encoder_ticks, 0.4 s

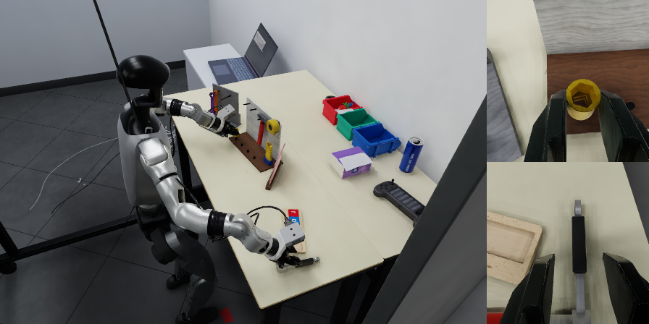R joints -17 -59 -21 35 24 40 37, 299 -445 48, 73 -9 -67, -12 -99 0, 35. L joints -37 56 -38 -11 -90 26 52, 367 187 49, 79 6 -61, 8 -100 0, 21. Camera -80 -961 913, 30 71 -64, 92 -39 0
1851,1376,1810,2449,2320,2506,2470,35,1625,2688,1621,1918,1019,2340,2636,21

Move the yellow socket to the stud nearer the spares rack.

1851,1376,1810,2449,2319,2506,2470,36,1641,2680,1621,1915,1043,2329,2633,0
